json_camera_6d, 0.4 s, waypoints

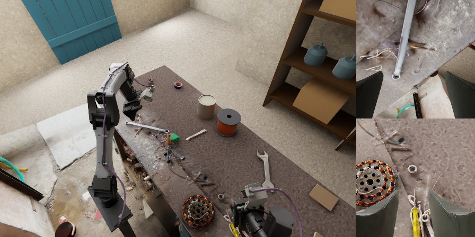R 207 301 691, -19 -35 92, 98 -15 14, 41. L -222 -28 1043, 39 72 58, -7 65 -76, 87. Camera 845, 0 -70 -72
{"right": {"position": [0.207, 0.301, 0.691], "rotation": [-0.083, -0.925, -0.371, 0.979, -0.146, 0.145], "gripper": 0.041}, "left": {"position": [-0.222, -0.028, 1.043], "rotation": [0.919, -0.251, -0.303, -0.073, 0.648, -0.758], "gripper": 0.087}}

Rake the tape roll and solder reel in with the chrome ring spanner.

{"right": {"position": [0.207, 0.301, 0.691], "rotation": [-0.083, -0.925, -0.372, 0.978, -0.146, 0.146], "gripper": 0.042}, "left": {"position": [-0.259, -0.012, 1.100], "rotation": [0.808, -0.218, -0.548, -0.276, 0.680, -0.679], "gripper": 0.087}}
